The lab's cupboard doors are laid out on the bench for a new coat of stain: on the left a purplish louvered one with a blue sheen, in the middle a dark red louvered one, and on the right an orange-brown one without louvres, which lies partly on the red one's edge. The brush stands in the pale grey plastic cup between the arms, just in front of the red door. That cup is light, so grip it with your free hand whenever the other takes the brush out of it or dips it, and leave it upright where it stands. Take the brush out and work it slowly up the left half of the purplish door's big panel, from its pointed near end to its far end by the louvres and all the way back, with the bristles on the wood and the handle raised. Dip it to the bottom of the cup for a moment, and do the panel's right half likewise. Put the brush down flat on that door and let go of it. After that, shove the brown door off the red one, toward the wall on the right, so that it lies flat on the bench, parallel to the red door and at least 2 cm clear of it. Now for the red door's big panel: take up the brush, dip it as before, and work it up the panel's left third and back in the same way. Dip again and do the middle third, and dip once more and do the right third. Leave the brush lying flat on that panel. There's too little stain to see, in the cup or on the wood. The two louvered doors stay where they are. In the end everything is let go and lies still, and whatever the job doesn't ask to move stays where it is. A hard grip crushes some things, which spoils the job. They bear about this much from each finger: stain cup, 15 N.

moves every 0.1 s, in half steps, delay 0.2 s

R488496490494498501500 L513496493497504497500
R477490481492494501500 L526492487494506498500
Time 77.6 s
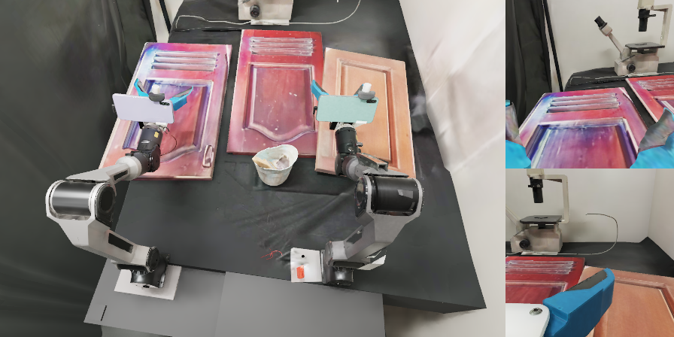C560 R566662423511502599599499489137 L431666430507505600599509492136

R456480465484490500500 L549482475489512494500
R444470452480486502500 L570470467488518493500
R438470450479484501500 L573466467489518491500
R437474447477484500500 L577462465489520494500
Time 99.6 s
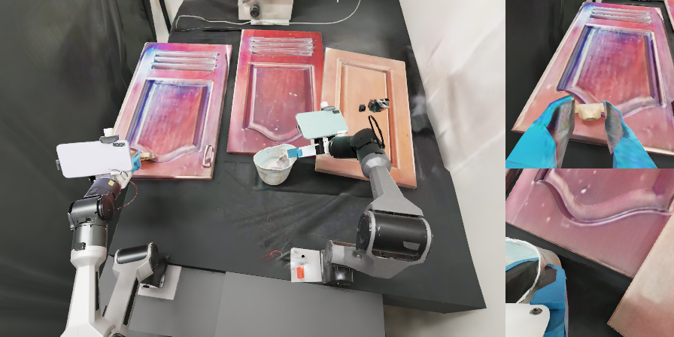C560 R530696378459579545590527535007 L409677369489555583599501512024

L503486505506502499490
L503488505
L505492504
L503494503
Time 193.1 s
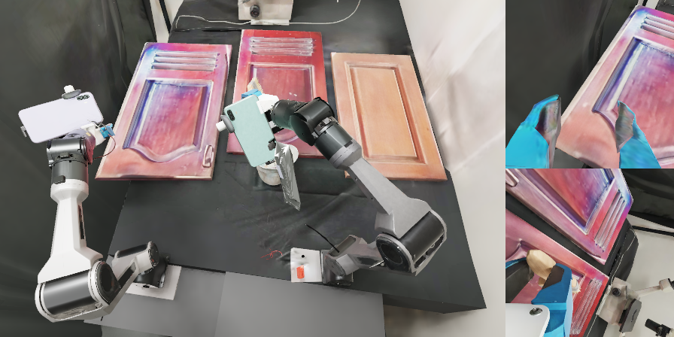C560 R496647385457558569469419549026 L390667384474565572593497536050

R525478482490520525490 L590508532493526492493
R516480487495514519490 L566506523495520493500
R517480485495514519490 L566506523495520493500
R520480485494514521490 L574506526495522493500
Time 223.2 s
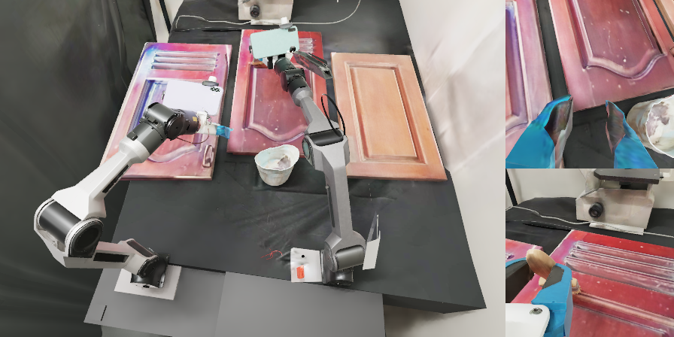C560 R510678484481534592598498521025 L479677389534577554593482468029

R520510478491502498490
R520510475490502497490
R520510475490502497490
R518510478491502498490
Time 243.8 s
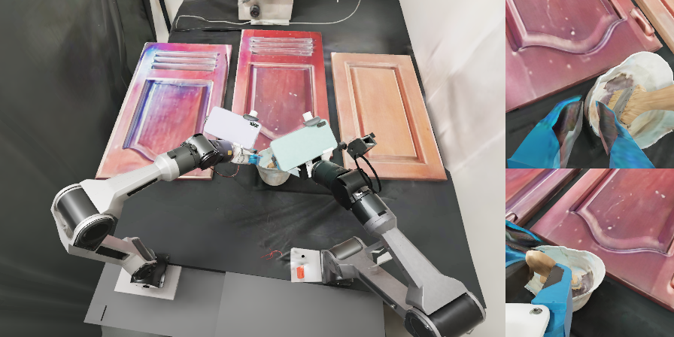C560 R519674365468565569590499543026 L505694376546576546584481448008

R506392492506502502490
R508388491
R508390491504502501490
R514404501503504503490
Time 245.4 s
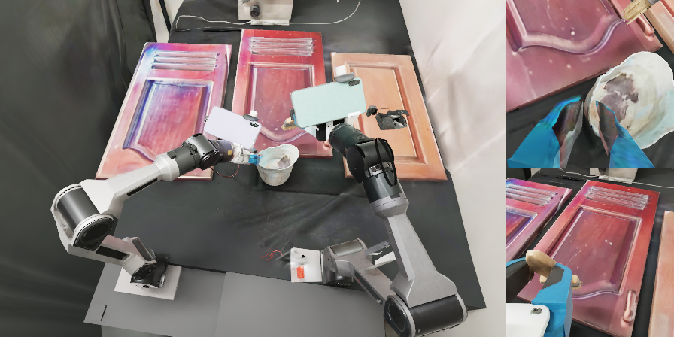C560 R533651384481550585597498523025 L505694376546576546584481448008

R476544540510498503490
R470550537500496500490
R464548535493494499490
R469540532491494498490
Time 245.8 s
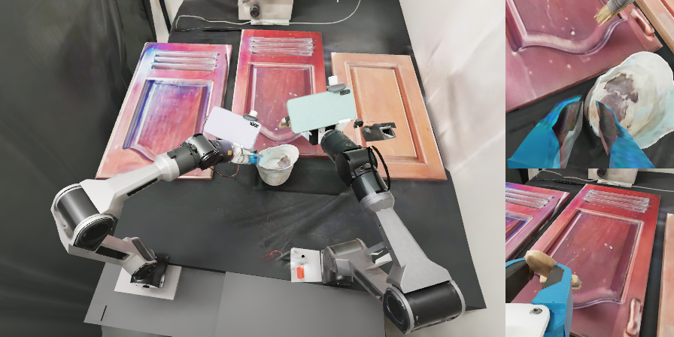C560 R530659390480548586597498524025 L505694376546576546584481448008

R477536522493496499490
R481526518496496499490
R483520515497498500490
R486518511499498502490
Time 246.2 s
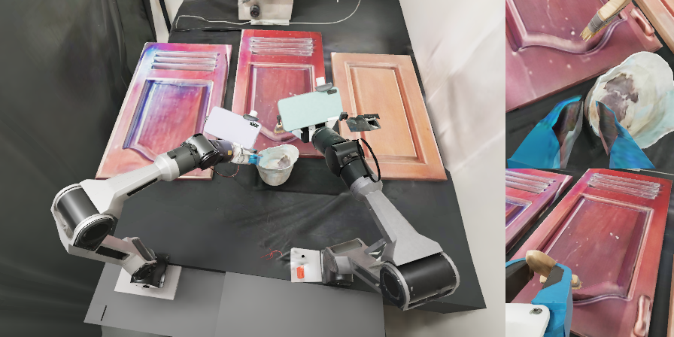C560 R527668394480554582597497526025 L505694376546576546584481448008

R487514510499498502490
R490510510
R491508505
R492508504500498503490
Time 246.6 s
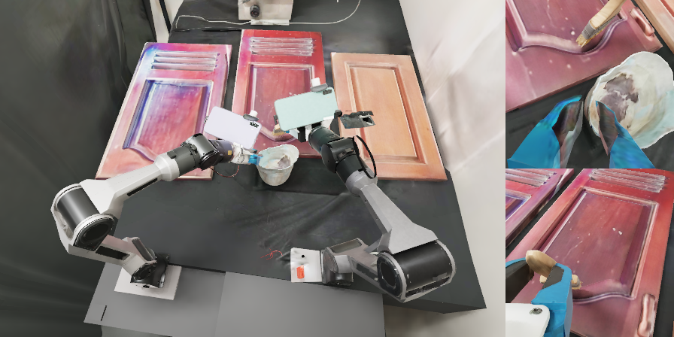C560 R526671395480556580596497526025 L505694376546576546584481448008

R492512501
R493516499
R496516499
R497510500
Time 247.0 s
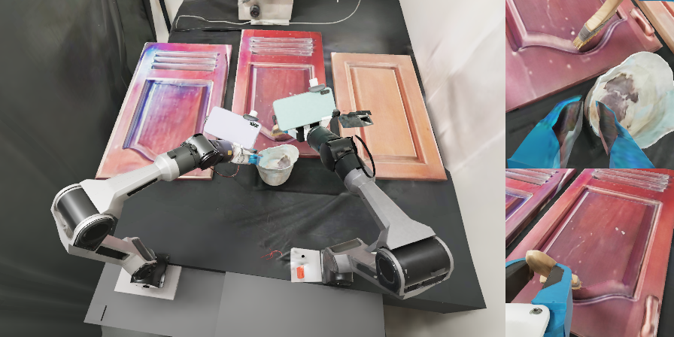C560 R525673396478556580596498528025 L505694376546576546584481448008

R497504500
hold
hold
hold
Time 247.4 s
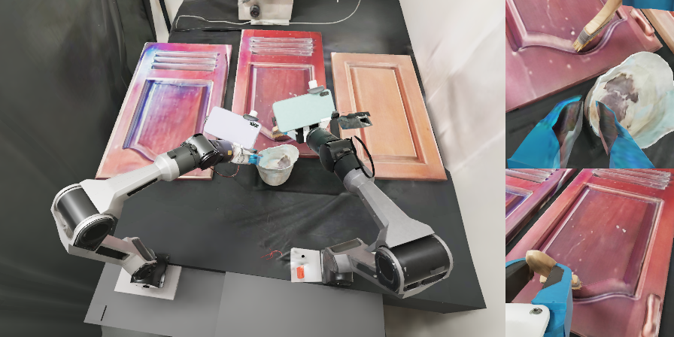C560 R525674396478557580596498528025 L505694376546576546584481448008

hold
hold
hold
hold
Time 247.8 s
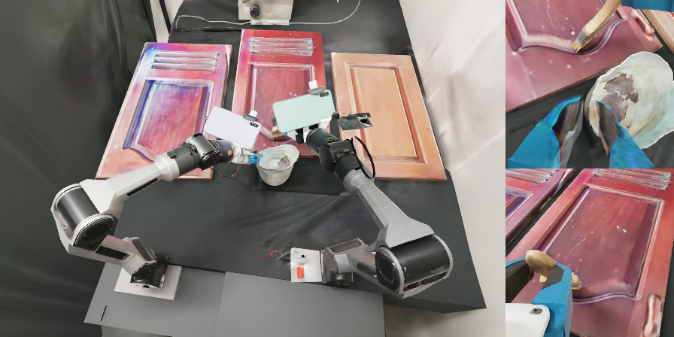C560 R524674396478556580596498528025 L505694376546576546584481448008

hold
R500508500
R500516500
R500522500
R500524500
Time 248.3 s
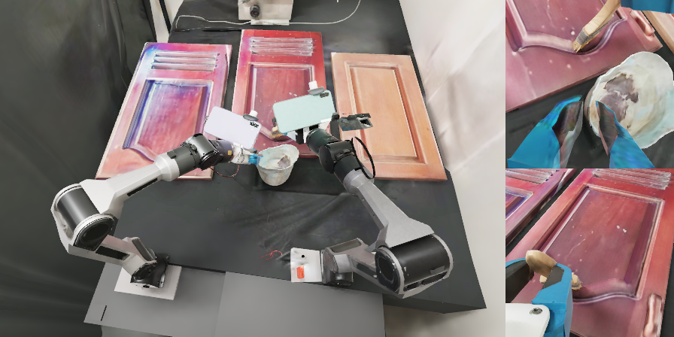C560 R524675396478556580596499527025 L505694376546576546584481448008

R500522500
R499516507497500500490
R500514513
R499514517494502498490
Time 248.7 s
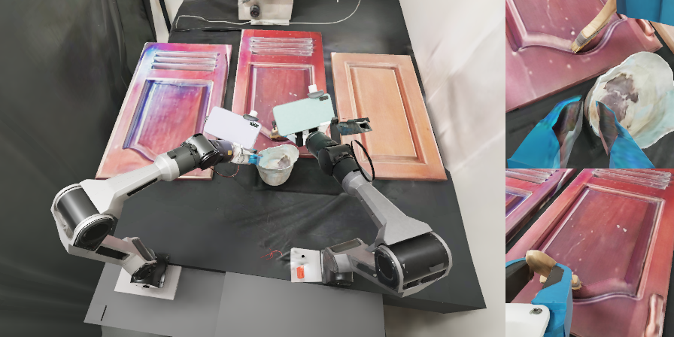C560 R524676396478554581596499528025 L505694376546576546584481448008

R502514520494502498490
R504514521493504499490
R502514520494502498490
R504514521494502498490
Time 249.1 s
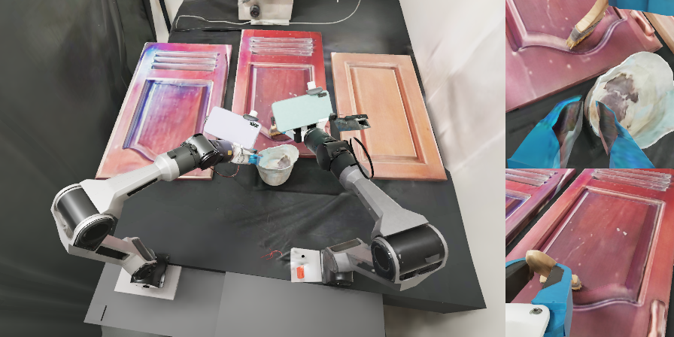C560 R523676400478555581596499527025 L505694376546576546584481448008

R505514517494502498490
R506514518494502498490
R506514518494502498490
R506514521494502498490
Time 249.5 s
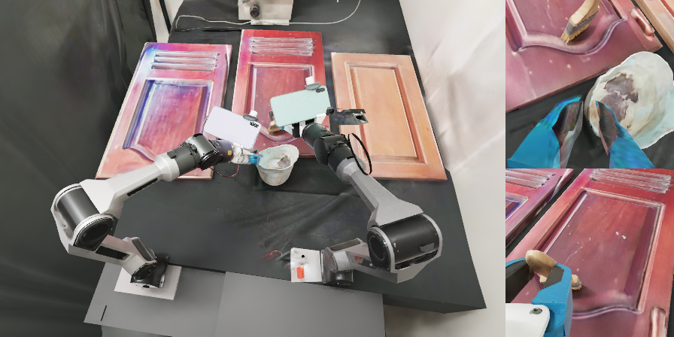C560 R523676404479555581596499526025 L505694376546576546584481448008

R505514519494502498490
R505514519494502498490
R505514519494502498490
R505514519494502498490
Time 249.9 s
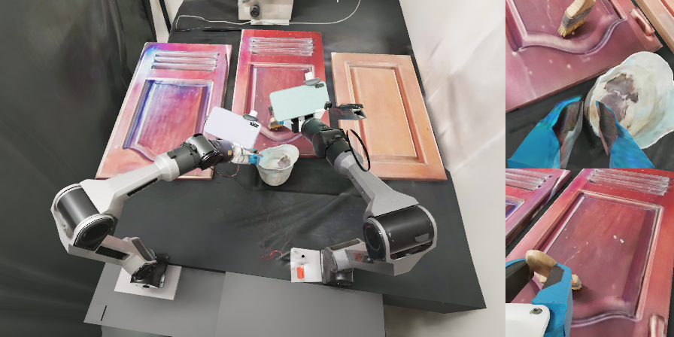C560 R523676408479555581597499526025 L505694376546576546584481448008

R506514515494502498490
R506514515494502498490
R507514516494502498490
R508514519494504498490
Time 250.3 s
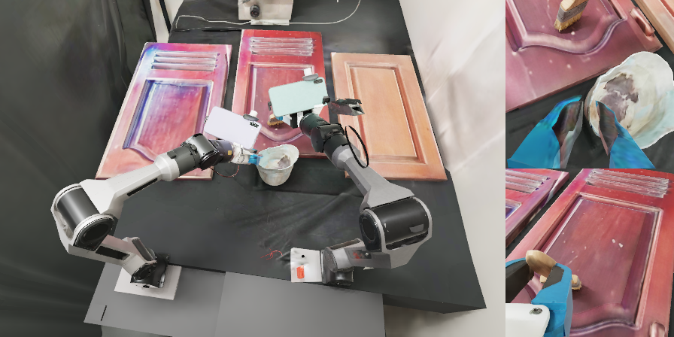C560 R523676411480555581597499525025 L505694376546576546584481448008

R508514519494504498490
R508514519494502498490
R508514519494502498490
R508514519494502498490
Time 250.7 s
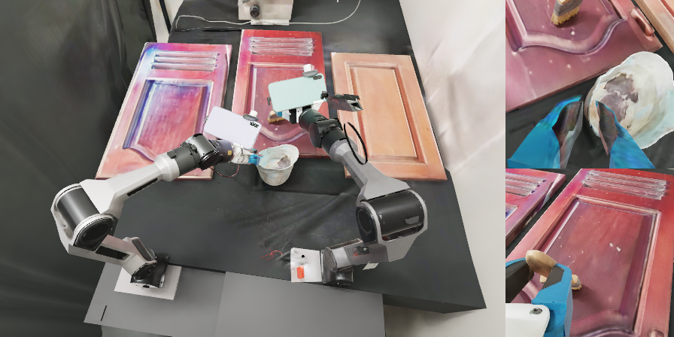C560 R523676415481555581597499523025 L505694376546576546584481448008

R506514512494502498490
R506514512494502498490
R509514515493502499490
R509512518494502498490
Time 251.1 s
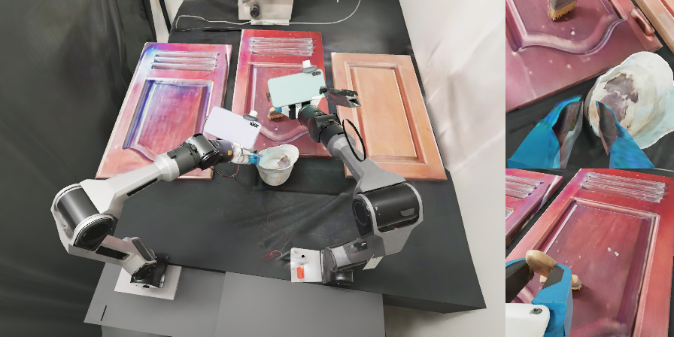C560 R523676418482555581597499523025 L505694376546576546584481448008

R508514519
R508514519496502499490
R508514519
R508512519
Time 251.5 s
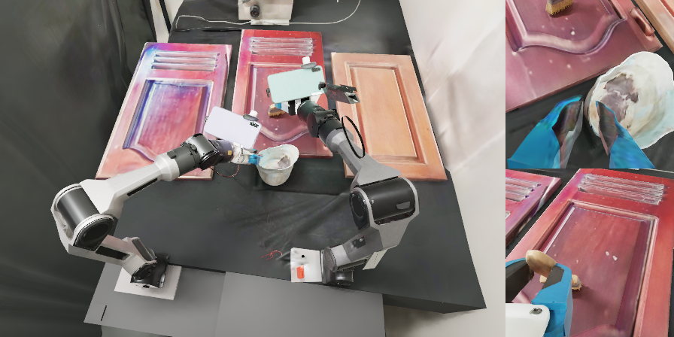C560 R523676422482555581597499522025 L505694376546576546584481448008

R506512521496504499490
R506514521
R508514519
R508512519
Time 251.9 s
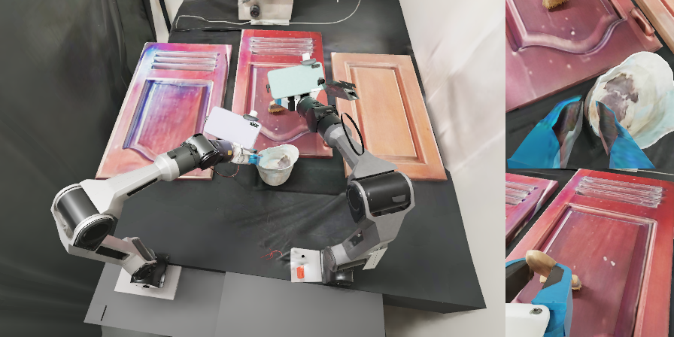C560 R524676426483555582598499521025 L505694376546576546584481448008

R508512519
R508514519496502499490
R508512519
R508512519
